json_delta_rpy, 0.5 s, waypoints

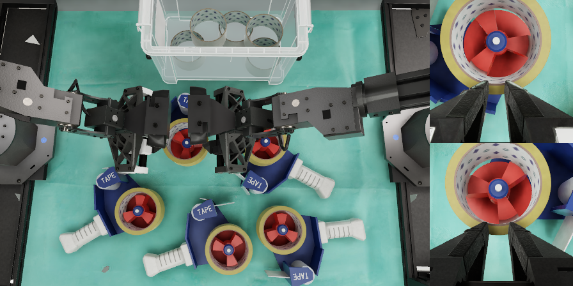R -13 25 99, -2 58 -81, 100 2 0, 13. L -14 111 97, -2 -50 -87, -100 4 0, 13. Camera -133 3 687, 19 1 -98, 1 -100 -1

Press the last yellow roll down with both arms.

{"right": {"position": {"x": -1.2, "y": -8.5, "z": -43.7}, "rotation": {"roll": -1.0, "pitch": -0.1, "yaw": 0.3}, "grip": 0.18}, "left": {"position": {"x": -1.0, "y": 3.7, "z": -29.6}, "rotation": {"roll": 0.2, "pitch": 0.0, "yaw": 0.0}, "grip": 0.19}}
